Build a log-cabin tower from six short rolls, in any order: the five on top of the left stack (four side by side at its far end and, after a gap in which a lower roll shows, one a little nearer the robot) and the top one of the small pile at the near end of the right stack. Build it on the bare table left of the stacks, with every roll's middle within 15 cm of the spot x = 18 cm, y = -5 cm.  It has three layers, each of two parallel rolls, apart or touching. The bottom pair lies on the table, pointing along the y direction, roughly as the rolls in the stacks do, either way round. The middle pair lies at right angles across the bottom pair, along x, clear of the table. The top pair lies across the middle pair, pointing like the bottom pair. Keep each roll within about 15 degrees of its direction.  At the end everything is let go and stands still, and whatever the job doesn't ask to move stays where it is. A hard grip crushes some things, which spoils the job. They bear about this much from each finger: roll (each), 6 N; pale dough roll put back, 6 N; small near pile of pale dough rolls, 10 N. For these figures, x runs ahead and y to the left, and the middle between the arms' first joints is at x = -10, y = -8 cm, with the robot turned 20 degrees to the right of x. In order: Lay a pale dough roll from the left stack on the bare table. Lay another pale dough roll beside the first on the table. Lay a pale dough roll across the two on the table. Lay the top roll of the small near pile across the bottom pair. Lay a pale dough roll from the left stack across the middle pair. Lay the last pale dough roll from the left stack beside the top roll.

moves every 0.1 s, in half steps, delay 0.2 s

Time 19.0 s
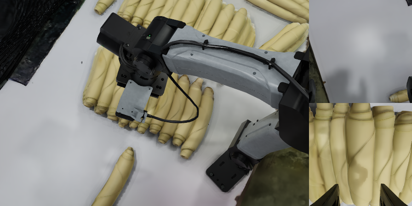C573 R484677315480598509405478522045 L409627244470590533574500568098

R499502502498496506500
R496498499496496505500
R496494499496496505500
R497494497496498505500
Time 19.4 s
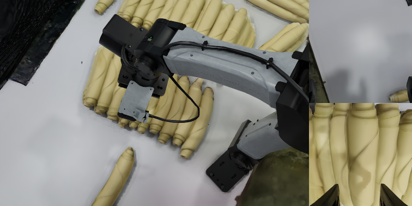C573 R485679316479597509405478521045 L409627244470590533574500568098

R497494497496498505500
R497494497
R497494497
R498496499
